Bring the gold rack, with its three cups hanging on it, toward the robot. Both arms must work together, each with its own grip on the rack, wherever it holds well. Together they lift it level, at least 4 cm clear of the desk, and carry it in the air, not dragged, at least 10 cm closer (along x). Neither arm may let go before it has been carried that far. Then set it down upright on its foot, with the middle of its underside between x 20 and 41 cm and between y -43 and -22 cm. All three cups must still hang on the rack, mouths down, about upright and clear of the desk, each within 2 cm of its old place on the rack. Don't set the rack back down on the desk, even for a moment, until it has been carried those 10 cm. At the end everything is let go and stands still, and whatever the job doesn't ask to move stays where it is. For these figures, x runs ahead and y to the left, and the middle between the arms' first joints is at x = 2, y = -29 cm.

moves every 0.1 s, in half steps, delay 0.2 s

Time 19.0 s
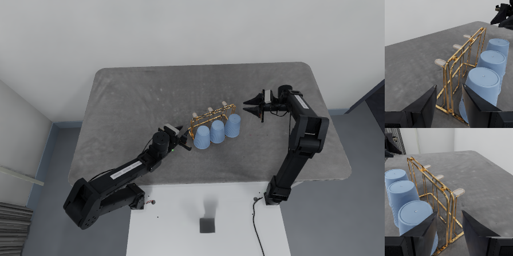C561 R557700388407531518520501598030 L489700358556531577581498442031

hold
hold
hold
hold
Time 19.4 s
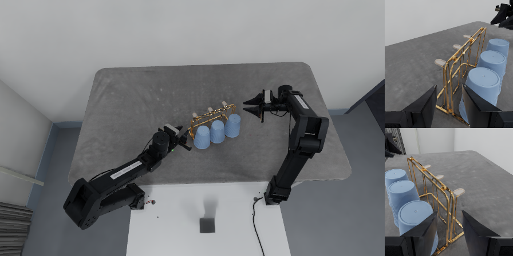C561 R557700388407531518520501598030 L489700358556531577581498442031

done
